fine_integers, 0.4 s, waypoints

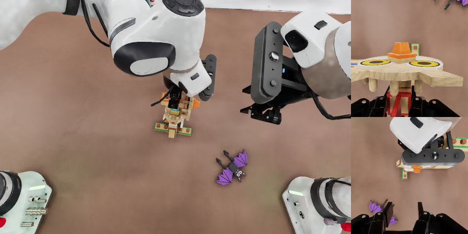R 210 -179 392, 18 23 -96, 98 -15 15, 46. L 292 -14 223, 0 -1 -100, -99 15 0, 32. Camera 5 1 790, 37 -2 -93, 2 -100 3
20979,-17911,39240,-22928,-20154,-4445,4577,29150,-1395,22252,20440,-23761,55,3191

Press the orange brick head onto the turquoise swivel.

21209,-17746,39231,-23030,-20163,-4437,4625,29019,-1484,21958,20495,-23734,140,2
